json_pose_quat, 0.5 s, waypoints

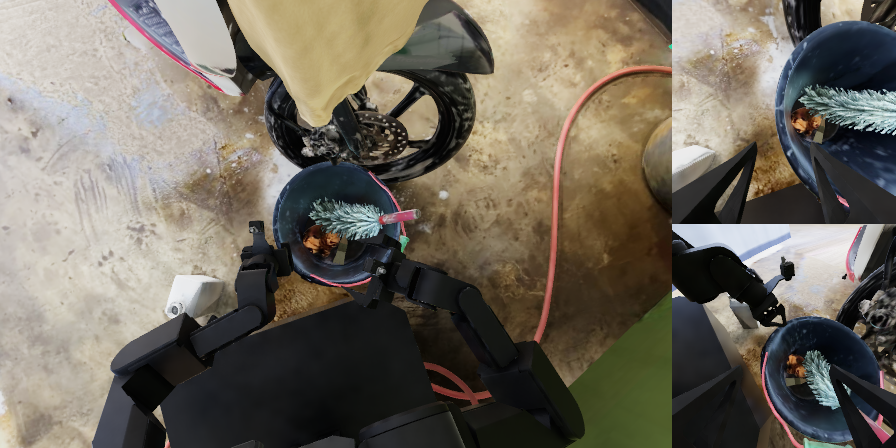R 263 -222 361, 52 67 -53, 79 -62 0, 99. L 369 -59 249, 47 -23 -86, -24 -96 12, 60. Camera 245 -178 1155, 14 -4 -99, -33 -95 -1
{"right": {"position": [0.263, -0.222, 0.361], "rotation": [0.215, -0.786, -0.381, -0.437], "gripper": 0.099}, "left": {"position": [0.369, -0.059, 0.249], "rotation": [0.092, 0.958, -0.103, 0.253], "gripper": 0.060}}

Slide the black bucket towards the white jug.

{"right": {"position": [0.264, -0.222, 0.361]}, "left": {"position": [0.406, -0.070, 0.195], "rotation": [0.087, 0.958, -0.101, 0.254]}}
